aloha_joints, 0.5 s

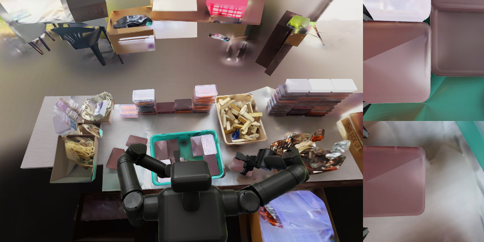R joints 84 -112 -19 -97 -51 9 11, 270 -430 40, 9 18 -98, 89 -45 0, 107. L joints 112 159 47 -109 139 -27 58, 271 50 29, 20 1 -98, 7 -100 0, 90. Camera -41 34 1436, 46 -2 -89, -5 -100 -1
[1.951, 2.767, 0.829, -1.911, 2.422, -0.475, 1.013, 0.85, 1.469, -1.947, -0.337, -1.689, -0.885, 0.159, 0.198, 1.00]

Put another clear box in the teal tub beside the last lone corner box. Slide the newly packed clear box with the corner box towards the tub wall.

[1.954, 2.800, 0.835, -1.888, 2.445, -0.475, 1.074, 0.99, 1.575, -2.003, -0.381, -1.627, -0.925, 0.121, 0.163, 0.70]
